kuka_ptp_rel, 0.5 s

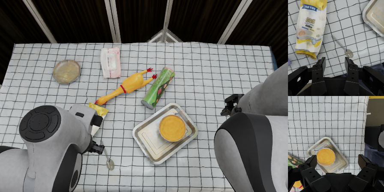R joints 0 -40 -1 -153 -1 112 45, 333 -263 312, -1 0 -100, -100 1 1, 85. L joints 5 -34 -28 -168 -22 135 -31, 301 148 180, 1 0 -100, -30 -95 0, 41. Camera 219 -26 830, 38 -1 -93, 1 -100 2

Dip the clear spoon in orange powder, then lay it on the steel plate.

L: PTP_REL {A1 7.64, A2 12.43, A3 -13.53, A4 -0.93, A5 -4.65, A6 14.26, A7 -31.47}
L: GRIP(39.9)
